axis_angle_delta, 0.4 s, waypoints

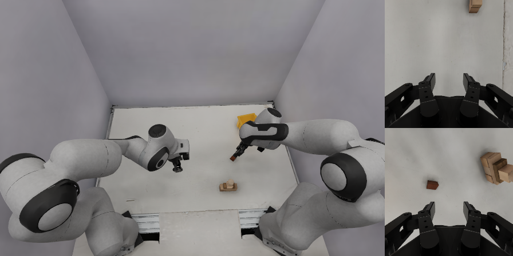R 368 -222 135, -9 33 -94, -84 48 25, 50. L 288 89 171, 1 -22 -97, -100 -1 0, 50. Camera -151 49 1168, 55 -2 -84, -3 -100 1

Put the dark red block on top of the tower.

right position: 1.6 -2.2 -4.4; rotation: 0.70 -0.62 -0.36 16.5
left position: 0.0 0.0 0.0; rotation: -0.33 -0.62 -0.71 0.8; gripper: 5.0
